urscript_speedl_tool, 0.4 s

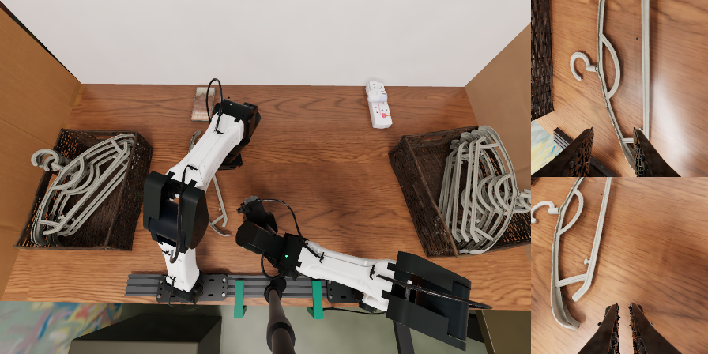R -58 704 141, -45 67 59, 86 15 48, 6. L -159 651 280, -50 87 -6, 84 50 21, 31. Camera 791, -1 93 36, 100 1 0

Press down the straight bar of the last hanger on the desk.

speedl(in_tool([0.004, -0.066, 0.052, 0.02, 0.06, -0.06]), a=5) # right
rq_move(234) # right
speedl(in_tool([-0.002, 0.012, 0.032, 0.01, 0.00, 0.00]), a=5) # left
rq_move(162) # left
